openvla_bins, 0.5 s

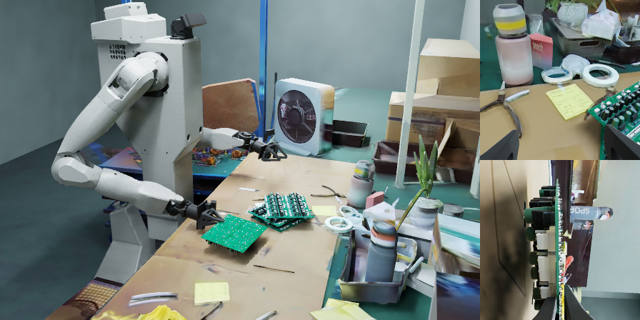R -73 235 1796, 88 24 -41, 7 -92 -38, 6. L 188 -11 2114, 80 39 -46, -56 22 -80, 61. Camera 898, 0 -94 -34

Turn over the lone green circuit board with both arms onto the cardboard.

135 99 117 149 130 112 0 130 125 123 123 140 125 176
